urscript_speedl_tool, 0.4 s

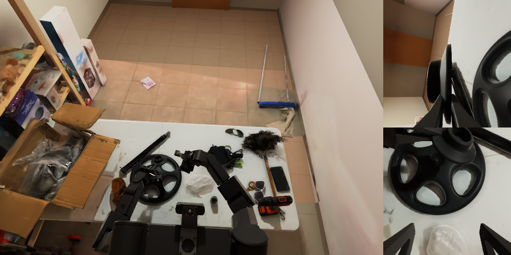R -40 1226 570, -55 82 16, 26 -1 96, 69. L -205 1289 592, 44 32 84, 14 90 -42, 8. Camera 1474, 1 83 56, 100 -1 0

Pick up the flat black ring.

speedl(in_tool([0.000, 0.000, 0.000, 0.00, 0.00, 0.00]), a=5) # right
rq_move(76) # right
speedl(in_tool([0.095, 0.013, 0.013, 0.14, 0.60, 0.32]), a=5) # left
rq_move(255) # left
